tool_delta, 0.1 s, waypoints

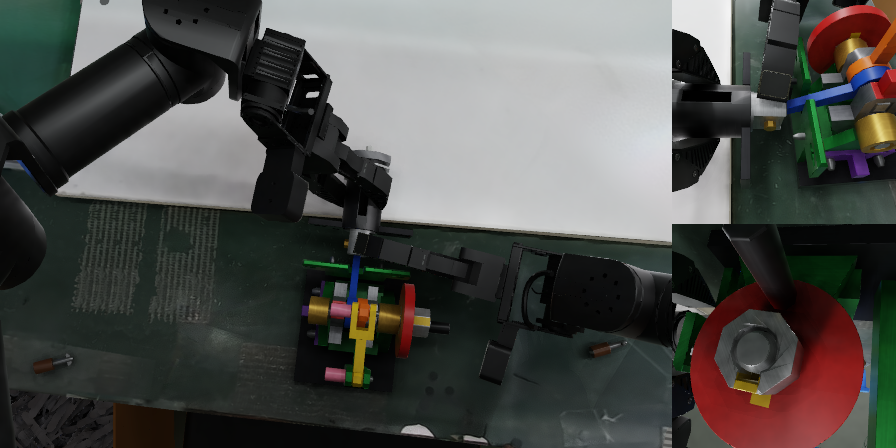R 40 853 132, -93 24 29, -26 -96 -6, 54. L 35 846 196, 46 85 -24, -85 50 14, 50. Camera 893, 0 98 19, 100 0 0

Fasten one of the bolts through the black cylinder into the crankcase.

R501500441499501500502 L501499500499500499459
